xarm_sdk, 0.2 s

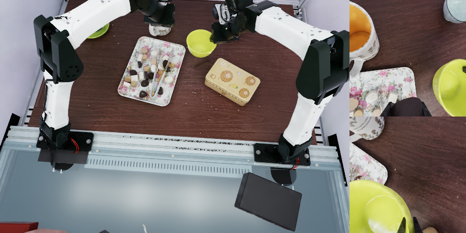R 413 -128 116, 32 40 -86, 36 -89 -28, 8. L 423 42 177, 40 -37 -84, -30 -92 27, 32. Camera -157 -6 780, 34 1 -94, 6 -100 1
right.set_servo_cartesian([412.8, -127.8, 116.1, -162.2, -25.6, 14.2])
right.set_gripper_position(73)
left.set_servo_cartesian([423.1, 42.3, 177.2, 162.3, -28.7, -9.4])
left.set_gripper_position(290)

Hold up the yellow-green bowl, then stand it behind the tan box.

right.set_servo_cartesian([421.4, -97.8, 117.8, -162.8, -27.4, 11.8])
right.set_gripper_position(20)
left.set_servo_cartesian([405.3, 19.1, 173.0, 159.2, -22.8, -8.3])
left.set_gripper_position(239)
